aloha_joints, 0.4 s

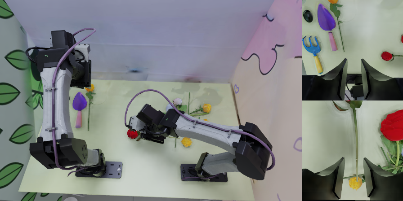R joints 61 75 49 -44 3 -22, 143 -21 79, 22 28 -93, 97 -17 18, 36. L joints 10 79 95 -78 5 9, 268 269 269, 48 0 -88, 0 -100 0, 26. Camera -157 0 870, 52 1 -86, 3 -100 0
[0.183, 1.372, 1.654, -1.362, 0.084, 0.156, 0.30, 1.062, 1.301, 0.854, -0.761, 0.056, -0.378, 0.41]

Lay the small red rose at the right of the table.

[0.183, 1.372, 1.654, -1.362, 0.084, 0.156, 0.30, 1.022, 1.331, 0.752, -0.604, 0.038, -0.451, 0.40]
